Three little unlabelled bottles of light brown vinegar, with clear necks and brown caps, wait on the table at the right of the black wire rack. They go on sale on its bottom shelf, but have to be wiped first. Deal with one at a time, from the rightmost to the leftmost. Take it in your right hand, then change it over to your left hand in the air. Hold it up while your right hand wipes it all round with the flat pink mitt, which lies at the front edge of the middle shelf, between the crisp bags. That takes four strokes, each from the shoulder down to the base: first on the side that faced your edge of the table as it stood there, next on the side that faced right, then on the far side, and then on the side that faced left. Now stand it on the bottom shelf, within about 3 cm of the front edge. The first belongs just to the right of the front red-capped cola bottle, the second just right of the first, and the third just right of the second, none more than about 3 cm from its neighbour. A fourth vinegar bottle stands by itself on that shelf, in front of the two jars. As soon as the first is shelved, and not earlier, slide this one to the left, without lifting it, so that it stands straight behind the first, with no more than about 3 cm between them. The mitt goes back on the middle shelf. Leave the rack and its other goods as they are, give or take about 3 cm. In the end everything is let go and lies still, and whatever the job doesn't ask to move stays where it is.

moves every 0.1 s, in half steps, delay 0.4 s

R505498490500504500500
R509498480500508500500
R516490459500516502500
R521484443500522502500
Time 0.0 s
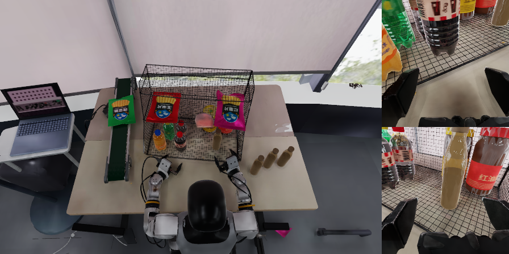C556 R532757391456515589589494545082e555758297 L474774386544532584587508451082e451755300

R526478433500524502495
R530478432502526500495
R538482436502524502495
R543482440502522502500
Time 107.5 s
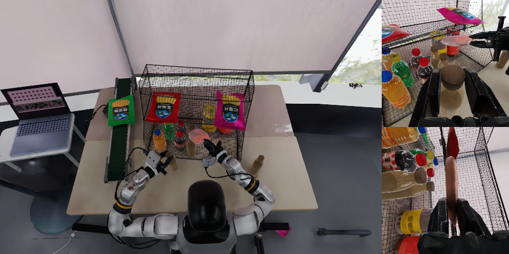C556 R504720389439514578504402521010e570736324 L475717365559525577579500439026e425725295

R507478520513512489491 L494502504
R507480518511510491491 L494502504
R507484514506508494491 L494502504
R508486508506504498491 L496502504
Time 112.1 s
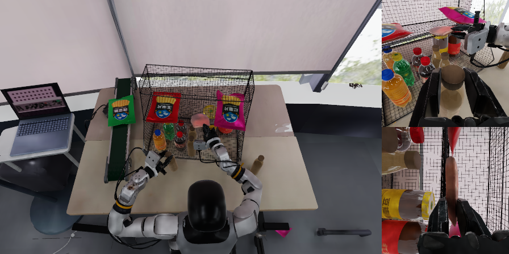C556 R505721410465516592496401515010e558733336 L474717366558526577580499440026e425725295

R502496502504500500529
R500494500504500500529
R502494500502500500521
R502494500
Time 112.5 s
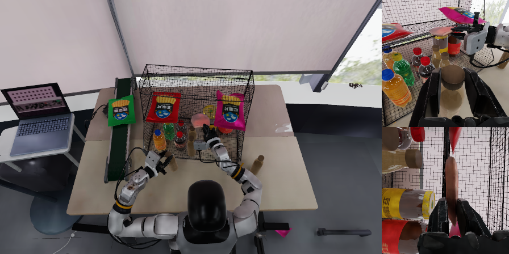C556 R505721410465515592496401515010e558733336 L474717366558526577580499440026e425725295

R500494500
R500494500
R502494500
R505492490
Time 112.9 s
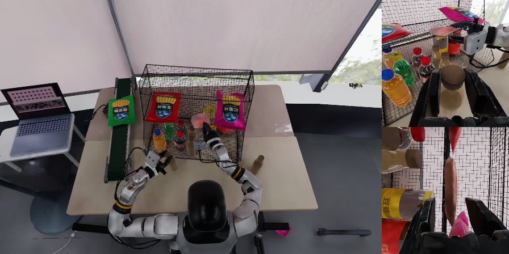C556 R505722410465515592496401515037e558733335 L474717366558526577580499440026e425725295

R509492480
R518490459502502502500
R527486441
R538492438499506516500
R547498443494510528500
R553508449492514536505 L510504505500498500490
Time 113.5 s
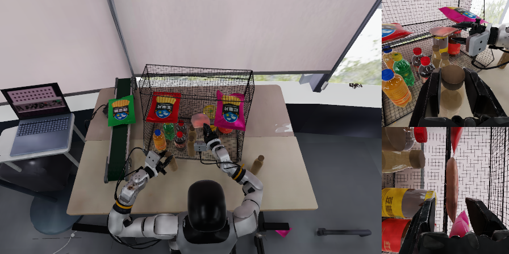C556 R506723406464516592496401516037e560734333 L474717366558526577580499440026e425725295

R557512453492518538505 L520508509498494500490
R557514457492518542505 L541520520498490502490
R554514459492518544500 L563530524494490502490
R555518457490516543500 L570538530494488502490
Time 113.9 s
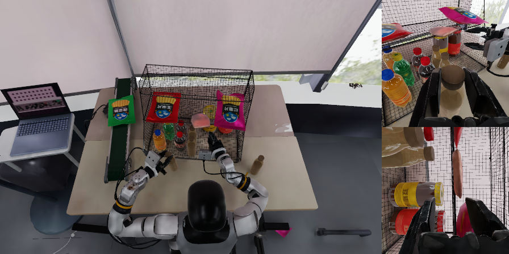C556 R514726396467518593508403522039e565740326 L474717366557526578581500441026e425725296

R553520455490516541500 L572542532492486502490
R553518455492518542505 L570550532490486501490
R551518453494518542505 L570552532490486503490
R549520451494518542505 L568550530492486506490
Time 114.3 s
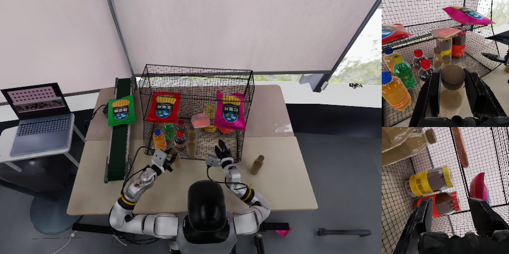C556 R525731389474518595534410527044e567747314 L482719371551526582585501447026e427726303

R547520449496518542500 L566546534494484508490
R545518450498518542500e464518402 L566542530496484508490
R545518450498516542500e458510401 L569540528498486508490
R545516454500516540505 L562536532499486510490
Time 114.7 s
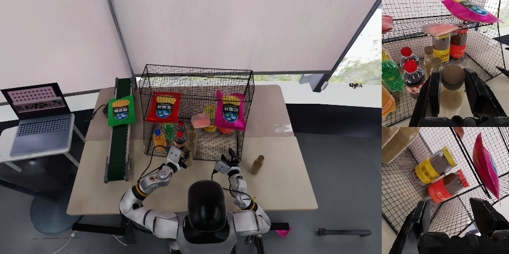C556 R536737381482520596558423527049e565752299 L495725377544529585589498454026e435730316

R545518456500516540505 L558528537500488508490
R546522463500516540505 L539520546502492508490
R548526465500518542500 L527512552504496506490
R550532471500518542500 L513506557506498504490
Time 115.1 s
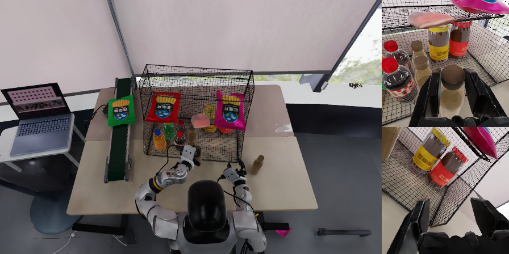C556 R546743372490520597578441520052e559754283 L506733383536534587593498463026e446735326

R552534473500518542500 L513500557506502502490
R553536477502518542505 L510502541506504502490
R549534479502518538505 L513502525506504502490
R533526484500512530500 L513500511506504502490
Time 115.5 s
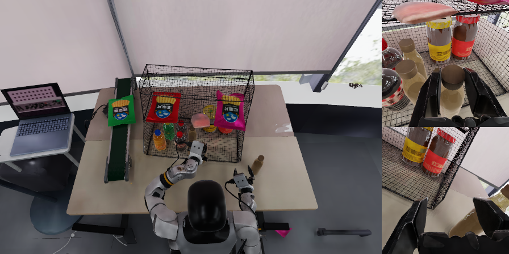C556 R557748366497519598592462510057e553753272 L510738392530536588595499469026e454736330

R527522488501510524500 L514494503506506500490
R523520487501508522500 L514494497506506502490
R521520487501508520500 L514496495504506502490
R515516491501504518500 L514496495504504502490
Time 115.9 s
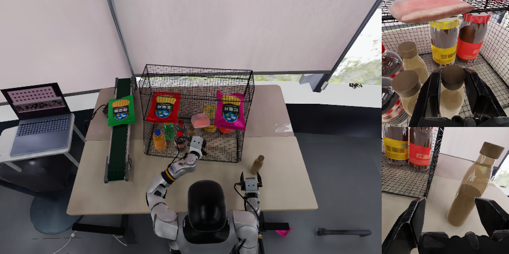C556 R567754363505519598598482498061e549752268 L509740399529536589595499470026e455735331

R511514491499504516500 L514498493504506504490
R506510492499502512500 L514498493502506504490
R504508492499502510500 L514498493502506504490
R504512492499502512500 L514498493502504504490
